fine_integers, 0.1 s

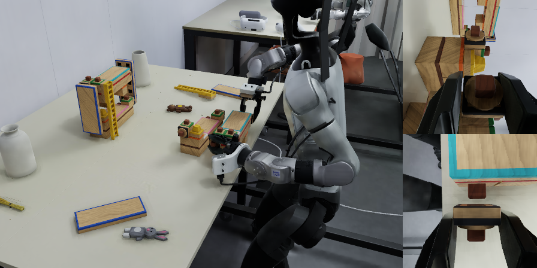R 185 -133 44, 0 48 -88, 100 -1 0, 31. L 229 116 83, 94 -34 1, 0 2 100, 31. Camera -87 1000 638, 31 -81 -49, -93 -36 0
18484,-13348,4413,-19540,-19249,-4984,3092,22853,11637,8322,13318,9558,9357,3075

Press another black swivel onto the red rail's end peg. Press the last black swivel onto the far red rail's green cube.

18526,-13233,4401,-19383,-19267,-4971,0,22824,11515,8133,13317,9681,9375,0
